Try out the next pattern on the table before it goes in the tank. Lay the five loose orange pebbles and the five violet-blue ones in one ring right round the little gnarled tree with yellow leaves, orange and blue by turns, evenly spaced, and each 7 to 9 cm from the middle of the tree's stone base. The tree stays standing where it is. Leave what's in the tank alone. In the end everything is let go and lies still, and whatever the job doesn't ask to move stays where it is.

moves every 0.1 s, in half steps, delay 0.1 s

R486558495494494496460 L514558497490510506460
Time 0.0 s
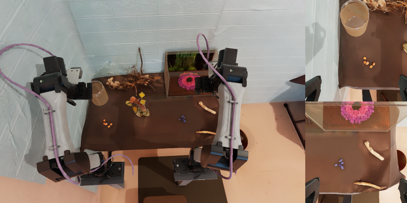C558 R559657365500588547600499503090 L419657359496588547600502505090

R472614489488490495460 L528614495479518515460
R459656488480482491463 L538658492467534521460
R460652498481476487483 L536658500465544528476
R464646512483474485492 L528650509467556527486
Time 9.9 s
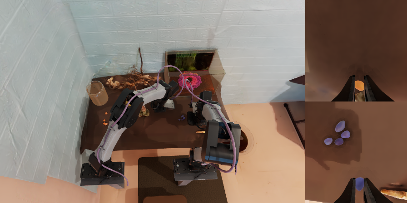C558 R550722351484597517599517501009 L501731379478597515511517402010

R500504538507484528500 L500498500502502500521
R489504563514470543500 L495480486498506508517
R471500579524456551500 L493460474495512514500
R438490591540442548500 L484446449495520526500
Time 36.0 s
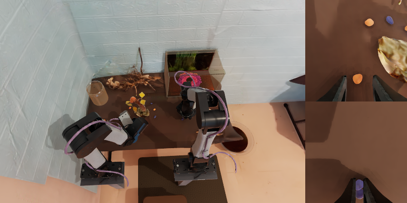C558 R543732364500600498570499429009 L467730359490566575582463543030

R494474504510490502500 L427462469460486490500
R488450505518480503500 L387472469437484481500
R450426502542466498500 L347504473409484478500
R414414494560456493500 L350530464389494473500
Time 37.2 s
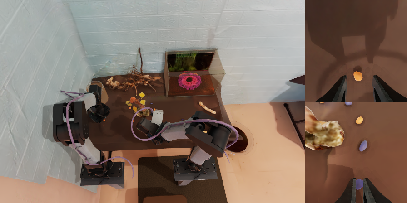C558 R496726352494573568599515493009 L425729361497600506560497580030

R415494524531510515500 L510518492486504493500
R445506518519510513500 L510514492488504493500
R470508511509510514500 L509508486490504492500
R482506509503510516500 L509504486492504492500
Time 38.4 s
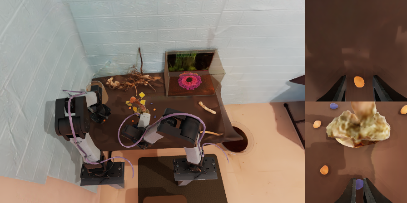C558 R480730354492566574597523490009 L426732361500600499561501579030

hold
hold
hold
R500498502
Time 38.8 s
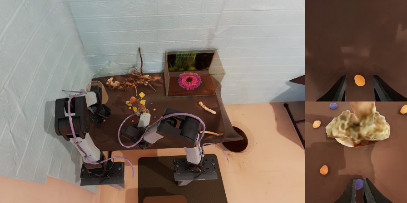C558 R480730354492566574597523490009 L426732360501600499561501579030

hold
hold
hold
hold
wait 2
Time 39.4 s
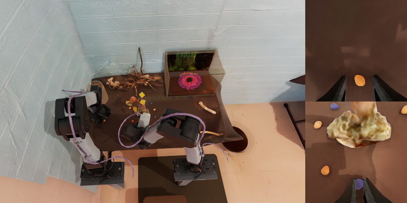C558 R480730354491566575597524490009 L426732360501600499561501579030

R502498502502500500526 L500500500500500500477
R502498502502500500526 L500500500500500500477
R522482493501500484516 L500498500500500500489
R543468486499500468500
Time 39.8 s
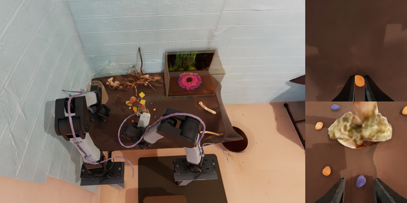C558 R480730354491566575597524490033 L426732360501600499561501579010

R598458490484498461500 L506474502506502502500
R640450498472496463500 L510448502514506501500
R674466506449490468500 L550424498532514511491
R690500500427484471500 L586414492549520518491
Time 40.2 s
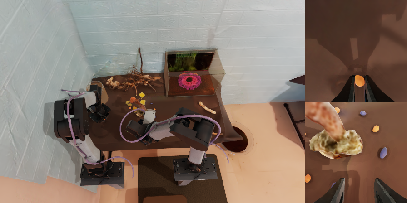C558 R494722356502570572598512486033 L426728361500600503562498578010

R680528492409470478500 L633434484571526527491
R665540479397460488500 L650454491591524532491
R629542468400452500500 L652476499602522534491
R587528472411450514500 L651478517607516529491
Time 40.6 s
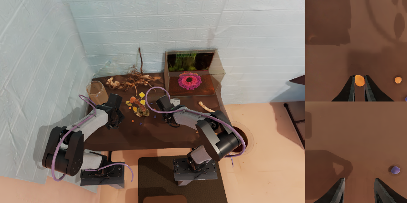C558 R529723362514591540598495479033 L449720352492593535581486556010

R541526470429452521500 L652480533595514524491
R521522469445458522500 L656480537581512520491
R503520470463468520500 L638492542555514518491
R493516476479478515500 L626498545537518514491
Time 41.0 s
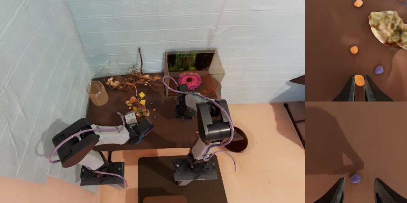C558 R542728362506599510600494493033 L474725350488574566595488530010

R485516485483486513500 L592504542517520513491
R484514491485494513500 L564516533503524520491
R484514495486498511500 L539516522495524518491
R484510495490500508500 L529516515491522514491
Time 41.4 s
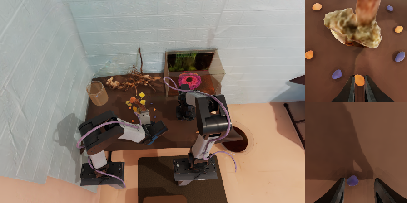C558 R543731361504600502600496499033 L487728355489569572598496520010

R484502495492500508500 L521512511490514506491
R484498495494500510500 L517508511492508502491
R484496495494500510500 L514506507494504500491
R484496493494498510500 L512504503
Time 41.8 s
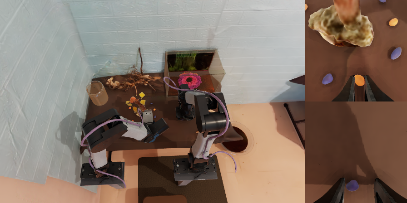C558 R543732361504600500600496499033 L489730356490572569599501513010

R484496493494498510500 L510504504
R484496493494498510500 L508502504
R488496493496500508500 L508502506
R492498494496500506500 L506500504
